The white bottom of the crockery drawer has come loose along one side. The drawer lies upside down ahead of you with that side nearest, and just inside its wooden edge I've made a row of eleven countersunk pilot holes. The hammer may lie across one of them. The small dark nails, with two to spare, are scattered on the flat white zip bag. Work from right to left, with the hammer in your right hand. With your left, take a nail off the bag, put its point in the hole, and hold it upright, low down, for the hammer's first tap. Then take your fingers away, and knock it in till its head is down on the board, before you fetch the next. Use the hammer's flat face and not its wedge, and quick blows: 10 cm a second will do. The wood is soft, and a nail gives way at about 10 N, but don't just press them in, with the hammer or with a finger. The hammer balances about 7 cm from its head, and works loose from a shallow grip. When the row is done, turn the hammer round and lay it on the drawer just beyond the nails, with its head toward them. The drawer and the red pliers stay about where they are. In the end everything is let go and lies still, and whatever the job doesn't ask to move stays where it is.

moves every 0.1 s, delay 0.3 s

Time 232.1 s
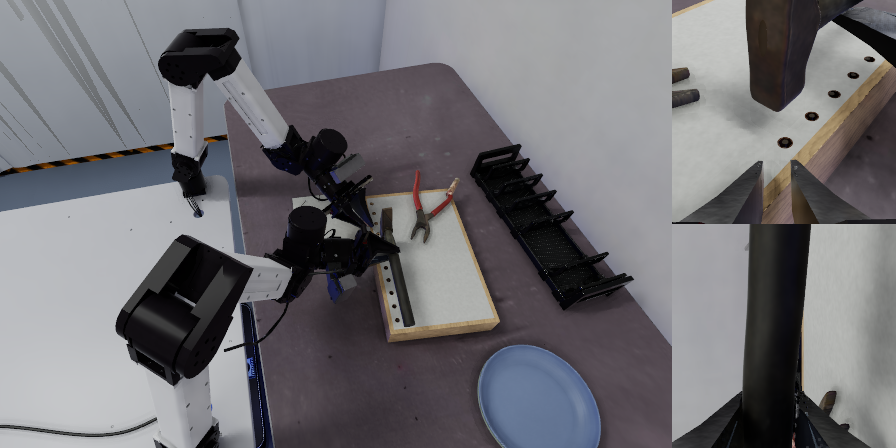C556 R528652335597519513480598505021 L516663356566537435430499428012

hold
R499497504 L493499505500495506500
R499493508 L487498510500491512500
R498490511 L486501512500488517500
R498488510 L486506510500486520500
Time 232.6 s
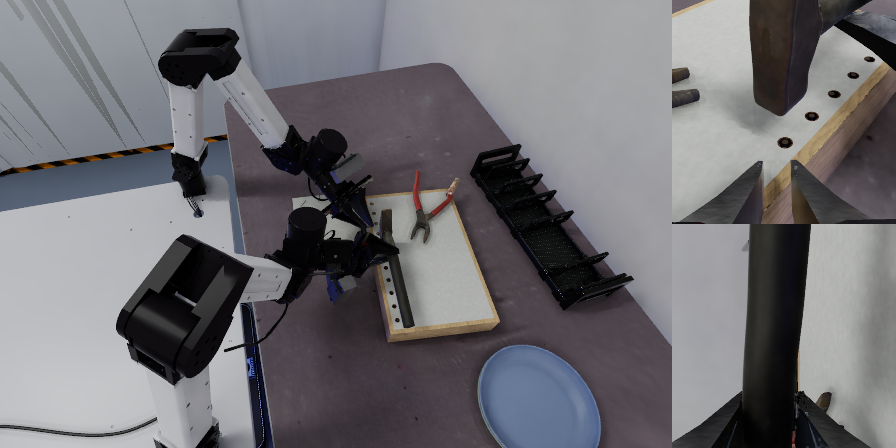C556 R527653335597520513480598504021 L515663357566538436431498428012

R499488508 L486507510500486521500
R499487508 L488504510500486519500
R500490505 L488503511500485519500
R500493502 L488504510499485519500
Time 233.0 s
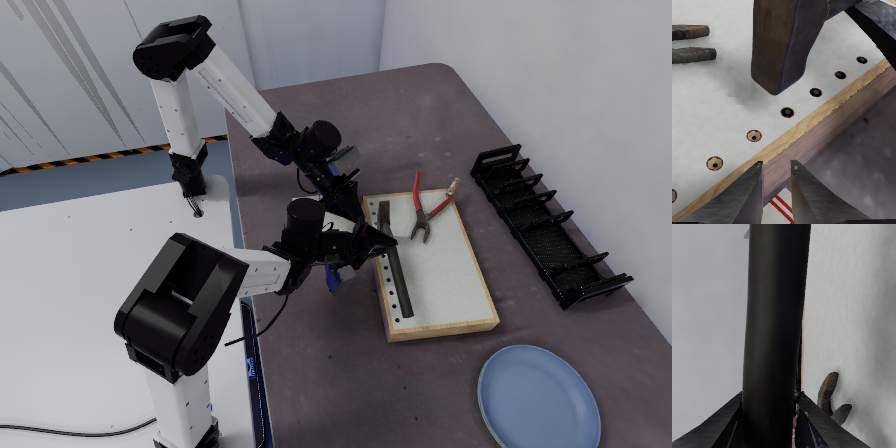C556 R527650340597520514479598502021 L510662360566553446445485418012

R501495499 L488504511499485519500
R501495499 L487504511500485519500
R501494499 L486503511500486519500
R501494499 L486504511500486518500
